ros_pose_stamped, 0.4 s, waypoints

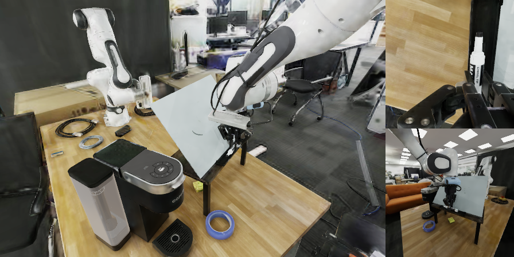R 578 -181 222, -2 1 -100, 99 12 -2, 18. Camera 244 414 698, 59 -64 -50, -75 -66 -3
pose: {position: {x: 0.5779, y: -0.1811, z: 0.2222}, orientation: {x: -0.663, y: -0.749, z: 0.000, w: 0.011}}
gripper: {position: 0.0175}

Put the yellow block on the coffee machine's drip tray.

pose: {position: {x: 0.5821, y: -0.1813, z: 0.2226}, orientation: {x: -0.663, y: -0.749, z: -0.007, w: 0.002}}
gripper: {position: 0.0325}
